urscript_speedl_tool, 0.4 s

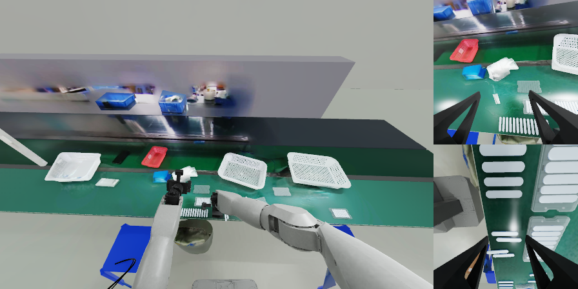R 5 985 348, 0 100 0, 5 0 100, 67. L -222 762 446, -7 61 79, 99 12 -1, 90. Base. Camera 1012, 0 70 71, 100 0 0

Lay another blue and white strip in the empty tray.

speedl(in_tool([0.004, -0.015, 0.008, 0.02, 0.00, 0.00]), a=5) # right
rq_move(61) # right
speedl(in_tool([0.000, 0.000, 0.000, 0.00, 0.00, 0.00]), a=5) # left
rq_move(2) # left
set_base([0.000, 0.000, 0.000])
